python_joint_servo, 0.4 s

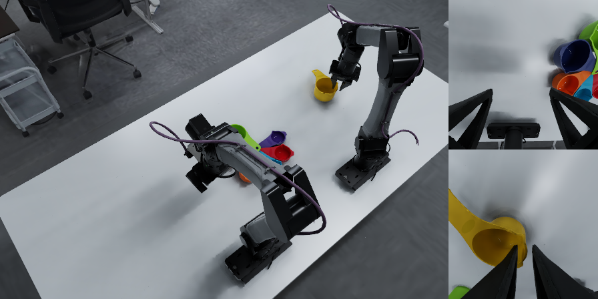R joints -33 103 67 -54 -2 26, 268 -395 61, 3 3 -100, -86 -51 -4, 21. L joints -2 72 52 -60 0 -7, 230 221 121, 17 -1 -99, 8 -100 3, 89. Camera -193 520 1059, 42 -35 -84, -62 -78 1
right.servo_j([-0.574, 1.789, 1.176, -0.948, -0.042, 0.455])
right.gripper.move(0.021)
left.servo_j([-0.039, 1.260, 0.908, -1.050, 0.006, -0.122])
left.gripper.move(0.089)

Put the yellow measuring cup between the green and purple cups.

right.servo_j([-0.574, 1.797, 1.148, -0.921, -0.043, 0.449])
right.gripper.move(0.011)
